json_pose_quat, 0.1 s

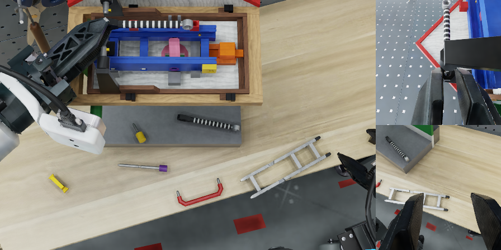R 205 -195 138, 72 32 -61, 40 -91 0, 49. L 362 91 314, 52 -86 0, -1 0 -100, 13. Camera 116 59 791, 26 -6 -96, -24 -97 0
{"right": {"position": [0.205, -0.195, 0.138], "rotation": [0.093, -0.878, -0.184, -0.432], "gripper": 0.049}, "left": {"position": [0.362, 0.091, 0.314], "rotation": [0.187, -0.192, 0.682, -0.681], "gripper": 0.013}}

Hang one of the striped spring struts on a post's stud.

{"left": {"position": [0.362, 0.091, 0.317], "rotation": [0.188, -0.189, 0.680, -0.684], "gripper": 0.000}}
